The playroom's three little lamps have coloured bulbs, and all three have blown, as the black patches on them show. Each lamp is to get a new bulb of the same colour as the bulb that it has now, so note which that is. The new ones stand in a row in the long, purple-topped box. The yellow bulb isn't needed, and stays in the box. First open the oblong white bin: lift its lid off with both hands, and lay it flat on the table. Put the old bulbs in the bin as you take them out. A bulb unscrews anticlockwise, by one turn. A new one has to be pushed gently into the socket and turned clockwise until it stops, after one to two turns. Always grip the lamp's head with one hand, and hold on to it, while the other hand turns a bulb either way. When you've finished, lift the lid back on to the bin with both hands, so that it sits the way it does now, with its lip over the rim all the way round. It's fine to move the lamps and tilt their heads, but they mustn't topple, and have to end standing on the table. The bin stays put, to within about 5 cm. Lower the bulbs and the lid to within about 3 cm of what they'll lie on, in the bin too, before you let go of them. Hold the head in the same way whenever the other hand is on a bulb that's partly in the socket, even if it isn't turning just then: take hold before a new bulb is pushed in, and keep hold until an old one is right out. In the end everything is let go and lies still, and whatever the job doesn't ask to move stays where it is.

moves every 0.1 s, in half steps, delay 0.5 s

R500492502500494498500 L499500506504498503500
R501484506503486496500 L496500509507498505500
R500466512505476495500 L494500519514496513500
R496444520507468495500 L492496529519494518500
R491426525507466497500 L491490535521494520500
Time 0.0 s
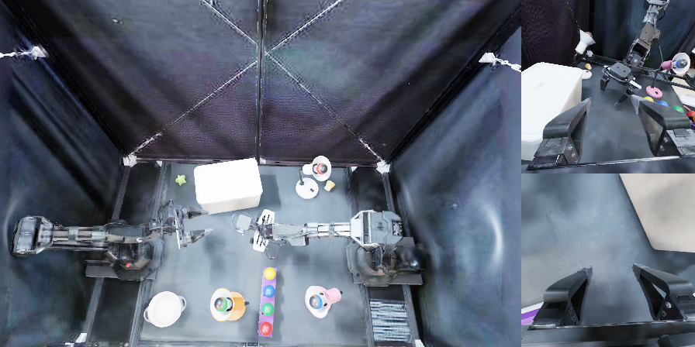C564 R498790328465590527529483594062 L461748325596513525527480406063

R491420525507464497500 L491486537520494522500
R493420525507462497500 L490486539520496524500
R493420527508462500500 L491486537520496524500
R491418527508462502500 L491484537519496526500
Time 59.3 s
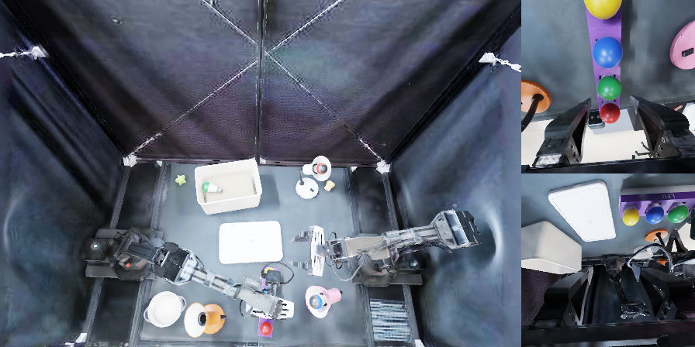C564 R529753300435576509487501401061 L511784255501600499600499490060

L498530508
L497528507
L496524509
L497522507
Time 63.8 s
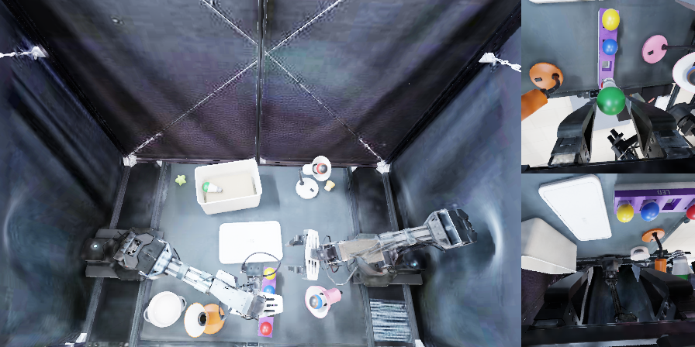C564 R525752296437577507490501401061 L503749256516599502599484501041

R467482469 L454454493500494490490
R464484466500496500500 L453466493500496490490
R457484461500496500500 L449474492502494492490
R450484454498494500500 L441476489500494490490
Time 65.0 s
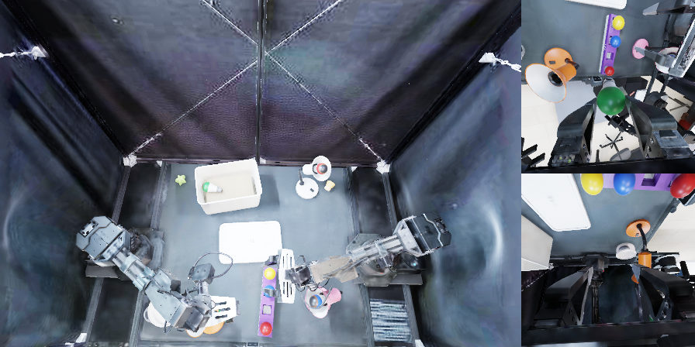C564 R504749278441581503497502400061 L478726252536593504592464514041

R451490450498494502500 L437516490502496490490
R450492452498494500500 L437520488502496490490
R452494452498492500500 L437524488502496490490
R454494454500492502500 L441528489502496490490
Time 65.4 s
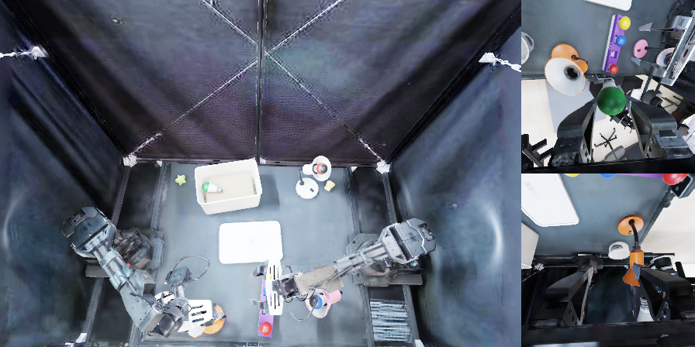C564 R495750270443582501500502400061 L467725250542591504589458519041

R457494457498494502500 L449532490502496492490
R470488468 L465526493503498493490
R477488473 L476530495505498495490
R478484475497496504500 L484532497505498495490
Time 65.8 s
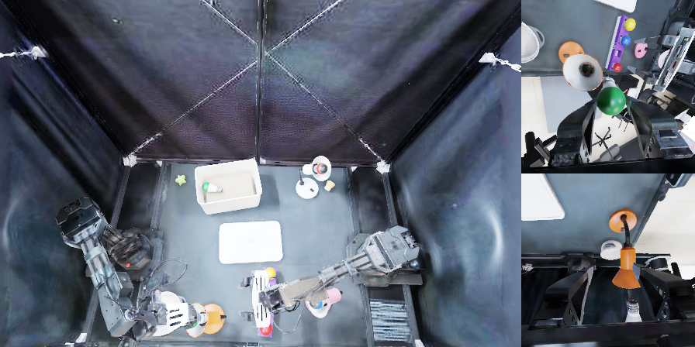C564 R486752262445583499503501400061 L455726248547588505585453523041

R480484478497496504500 L486532497
R485482481497496504500 L488530498503500496490
R489480484 L491528496
R492476486 L494522497
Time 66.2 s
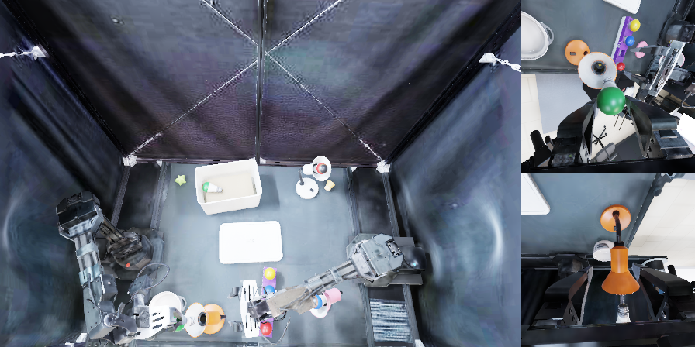C564 R480755256446584498506501400061 L447729247552585505582449526041

R492476486497498506500 L496522497
R492476486497498506500 L498524498504500499490
R491478486 L500526498505498497490
R492476486 L498524498
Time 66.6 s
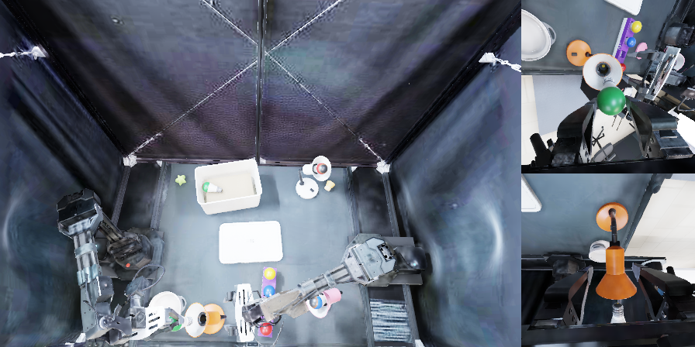C564 R476758253447585497507501400061 L445732246554584505580447527041

R496474489 L498520498
R499470494 L500516498
R501470496 L500516498
R501470496 L500516498
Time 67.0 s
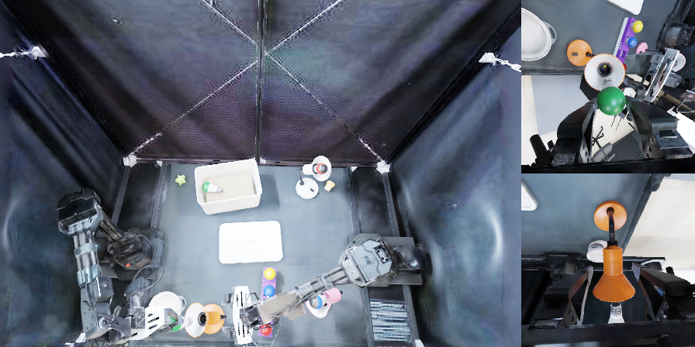C564 R475759251447585497508501400061 L444734246555583505579446528041

R501472496 L500514500
R501474496 L498514498
R502478498 L500510498
R500484500 L500506498
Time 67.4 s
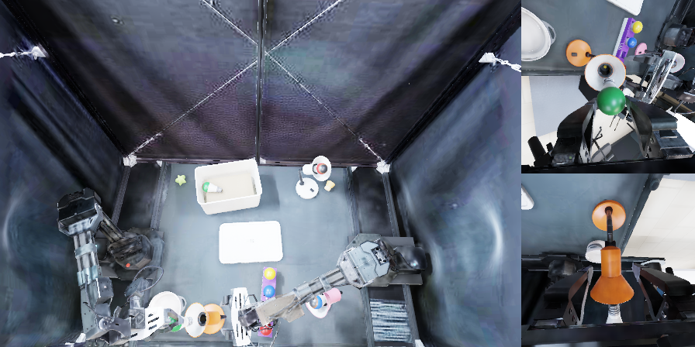C564 R474759250447585497508501400061 L444735246556583506579445528041

R500492500
hold
hold
hold
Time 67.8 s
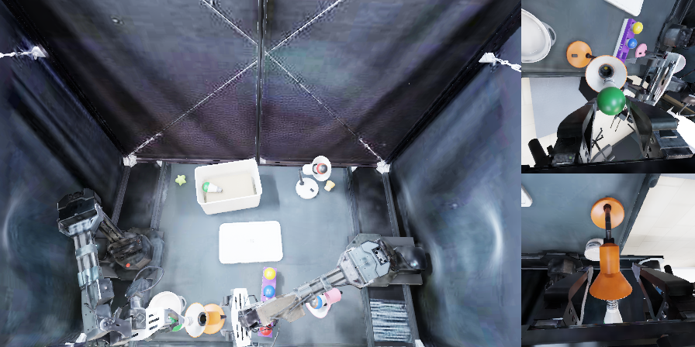C564 R474757250446584496508500400061 L444736246556583507579445527041

hold
R494508501502498500500
R487514502
R475526501499498504500
R462544505499500504500
R458558506501500504500
R457560512501502504500
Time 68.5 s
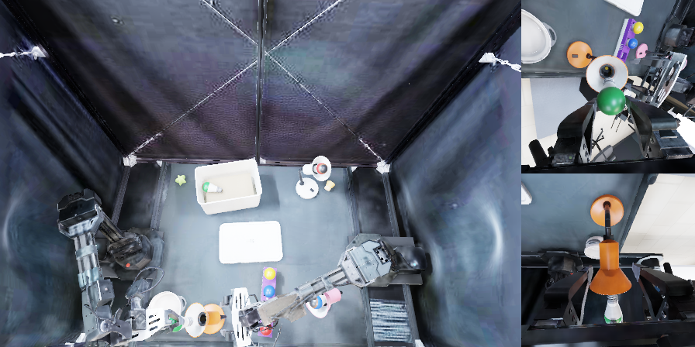C564 R474756250445584496508500400061 L444736246556583507579445527041

R457558512501502506500
R461554513
R471546511500504502500
R476540510500504502500
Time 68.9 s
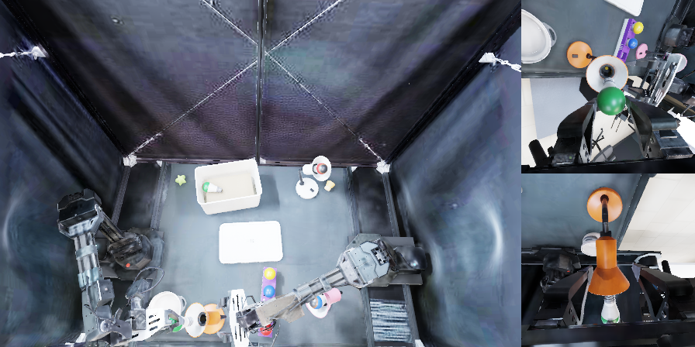C564 R470757248442581494511500401061 L444736246556583507579445527041

R478536510
R479538512502504502500
R481536515
R483532513
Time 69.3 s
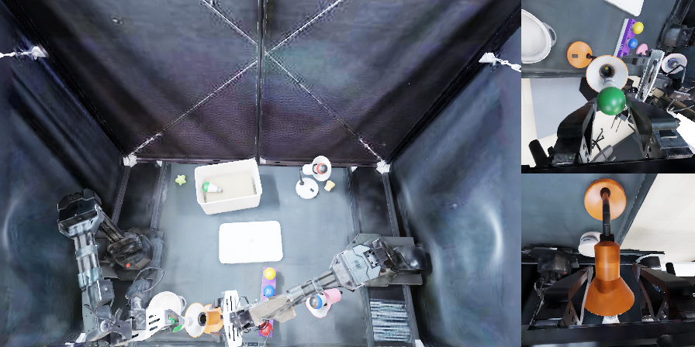C564 R465764248439579493511500401061 L444736246556583507579445527041

R485536513
R483534515500504500500
R483528515
R487526514
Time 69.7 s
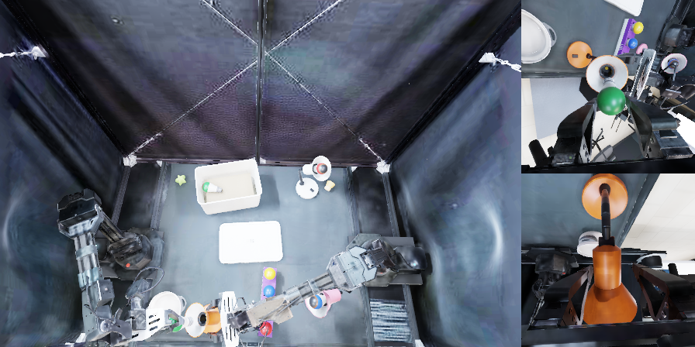C564 R462766247437577493511500401061 L444736246556583507579445527041

R493526515
R495524513
R493520513
R495520513
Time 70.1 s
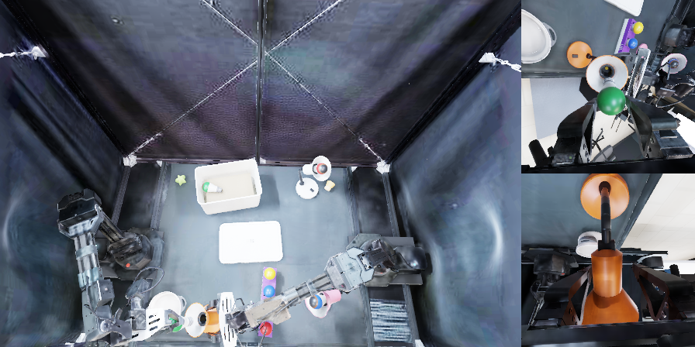C564 R460769247436576493511500401061 L444736246556583507579445527041

R496518511
R498512508
R499508504
hold
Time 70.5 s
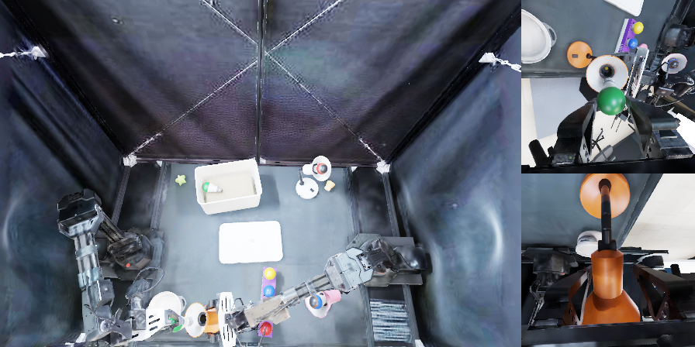C564 R460769247435576493511500401061 L444736246556583507579445527041

hold
hold
hold
R502502500500498500460
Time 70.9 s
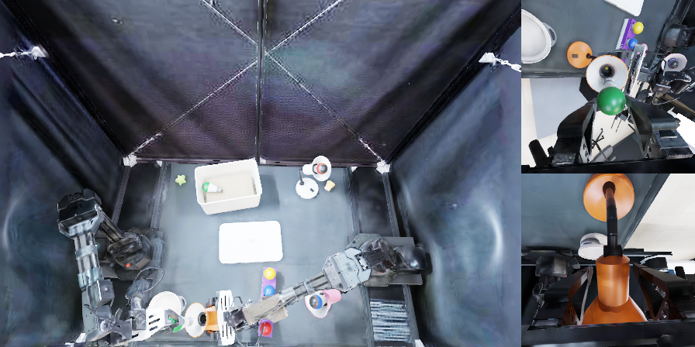C564 R459771249436577494509500400061 L444736246556583507579445527041

R502502500500498500460
R500500500500500500460
R502498500500500500466
R500498498500500500466
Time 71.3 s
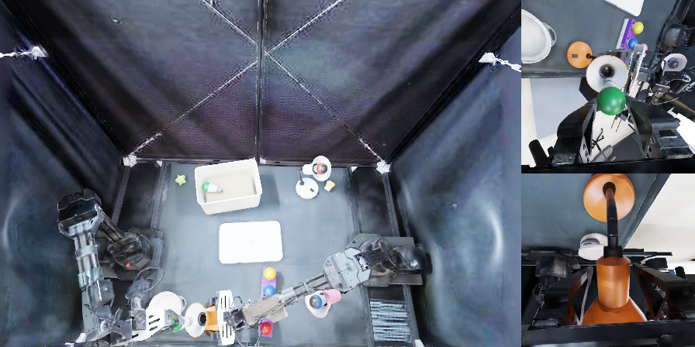C564 R459772249436577494509500400061 L444736246556583507579445527041

R500498498500498500466
L504504501
L506510499
L514520503
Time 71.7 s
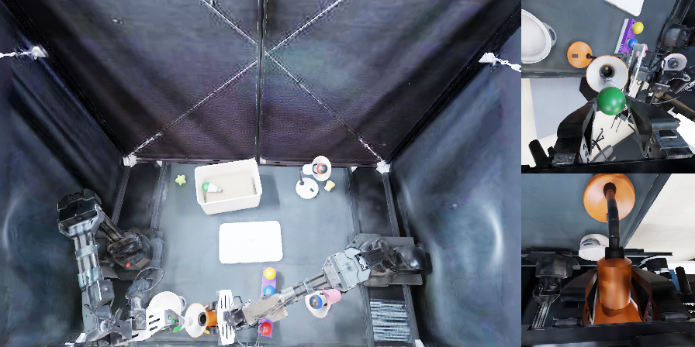C564 R459772249436577494509500400035 L444736246556583507579445527041

L517526505
L517522505
L513520505
L511520504
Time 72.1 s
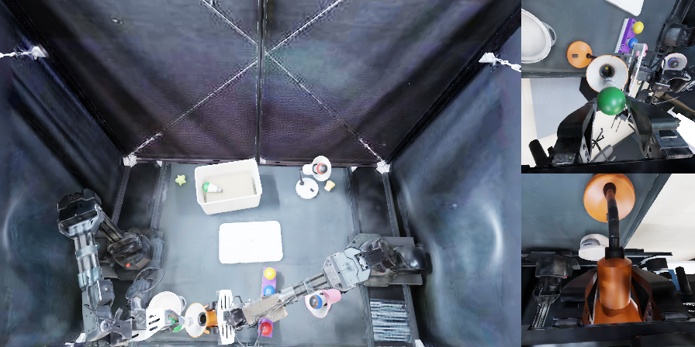C564 R459772249436577494509500400035 L444737246556583507579445526041

L513518505
L513518505
L511512504
L509512506
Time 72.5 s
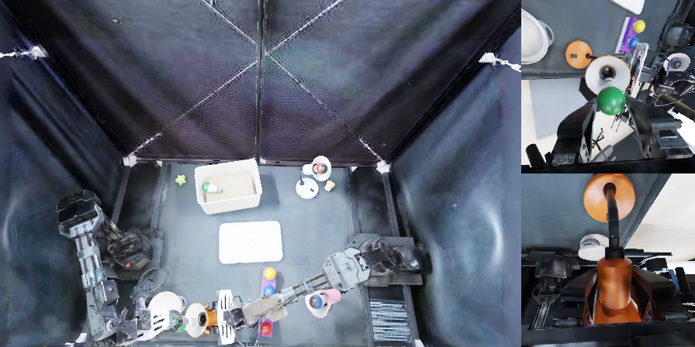C564 R459772249436577494510500400035 L446740246556583507579445526041

L511514506
L509510506
L507508503
L504504503
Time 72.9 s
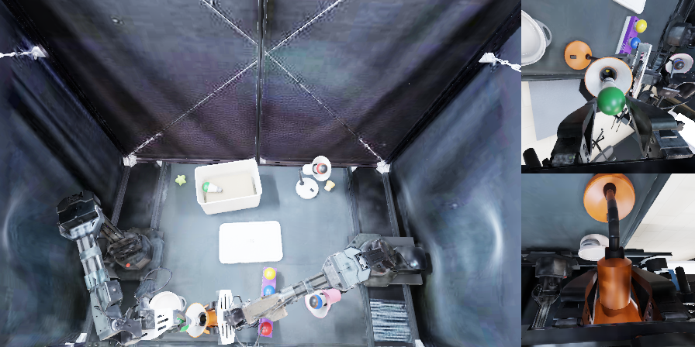C564 R459772249436577494510500400035 L448743246556583507579445526041

L504502503
L503502505
L503502505
L503502505
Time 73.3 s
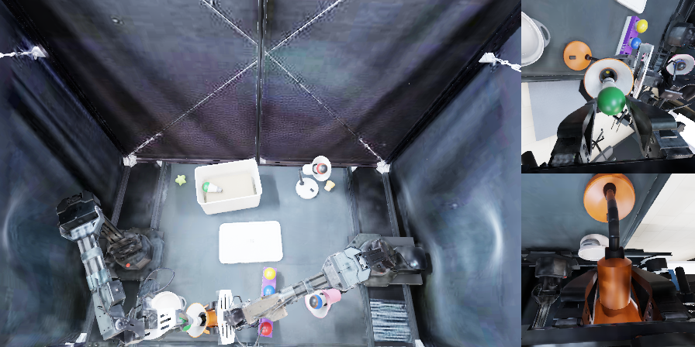C564 R459772249436577494510500400035 L449744246556583507579445527041

hold
hold
hold
hold
hold
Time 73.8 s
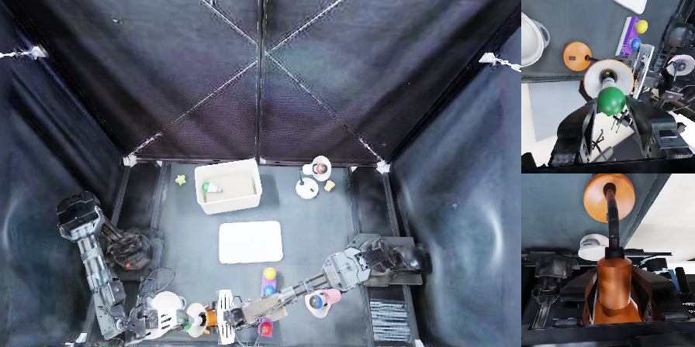C564 R459772249436577494510500400035 L449745247556583507579445527041

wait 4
L500500502496500499490
L499502504496498499490
L501504506494496499490
L503504507492496500490
L505508505494498501490
L507510503
L508512502
L508516500
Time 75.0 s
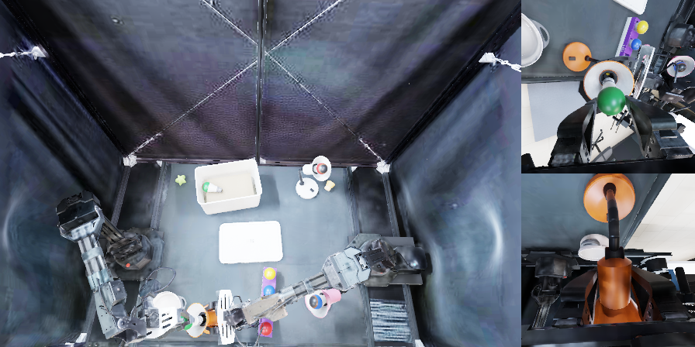C564 R459772249436577494510500400035 L450745247556583507579445528041

L508520500
L510520500
L508514502
L506512499
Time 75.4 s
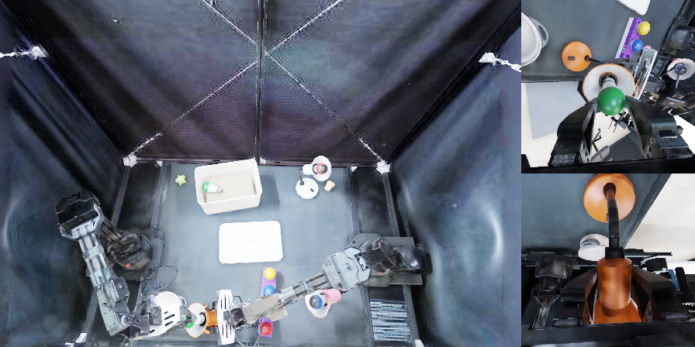C564 R459772249436577494510500400035 L451747248555583505578446530041

L506514499
L508514500
L508514500
L506514499
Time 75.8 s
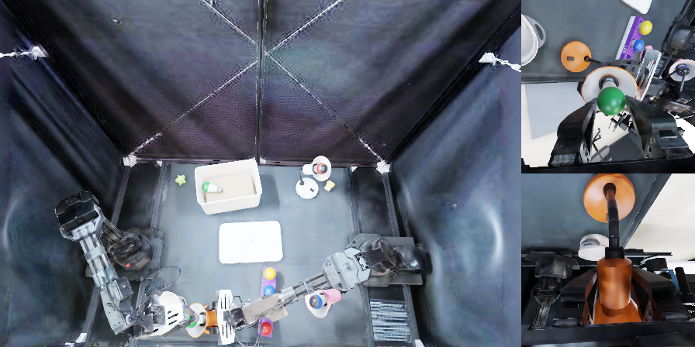C564 R459772249436577494510500400035 L453750248555583505578446530041

L506514499
L504512501
L504512503
L504512503
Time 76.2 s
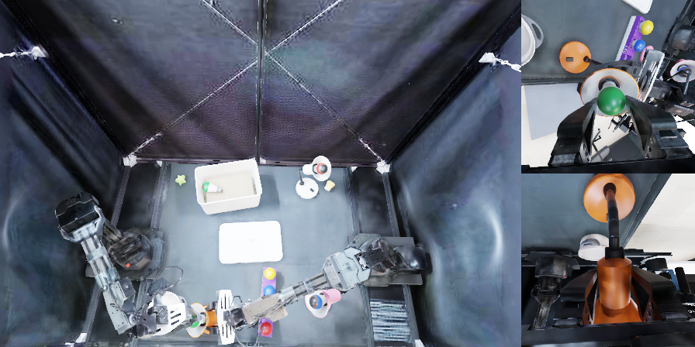C564 R459772249436577494510500401035 L454751248555583505578446530041

L504512503
L504512503
L504512503
L504512503
